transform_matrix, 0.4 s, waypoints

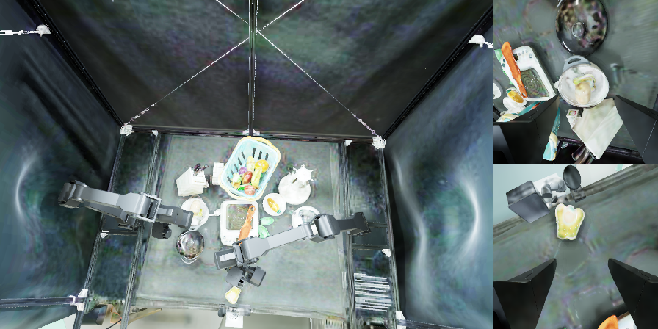R -201 19 70, -35 18 -92, 45 90 1, 64. L -3 245 154, 13 -30 -94, 26 93 -26, 69. Camera -264 -28 1331, 38 2 -93, 3 -100 -1
right matrix: -0.826 0.445 -0.345 -0.201 0.406 0.895 0.184 0.019 0.391 0.012 -0.920 0.070; gripper: 0.064
left matrix: -0.957 0.256 0.135 -0.003 0.206 0.930 -0.304 0.245 -0.203 -0.263 -0.943 0.154; gripper: 0.069

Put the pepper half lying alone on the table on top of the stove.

right matrix: -0.816 0.449 -0.365 -0.260 0.408 0.894 0.187 0.029 0.410 0.004 -0.912 0.069
left matrix: -0.959 0.254 0.129 -0.003 0.208 0.933 -0.292 0.245 -0.194 -0.253 -0.948 0.154; gripper: 0.070
